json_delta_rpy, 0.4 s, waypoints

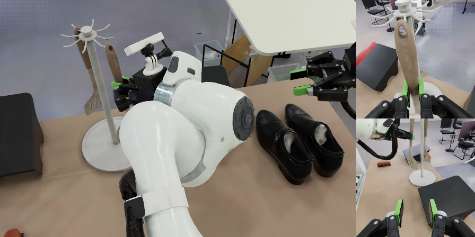R 473 -296 322, 25 92 -31, 97 -26 0, 48. L 553 97 326, 76 52 -39, 56 -83 -1, 18. Camera -10 93 857, 63 -14 -76, -22 -97 0

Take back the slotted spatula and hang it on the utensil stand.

{"right": {"position": {"x": -0.1, "y": 0.0, "z": 0.0}, "grip": 0.54}, "left": {"position": {"x": 15.0, "y": 9.3, "z": -5.5}, "rotation": {"roll": 0.1, "pitch": -0.6, "yaw": 0.0}, "grip": 0.00}}
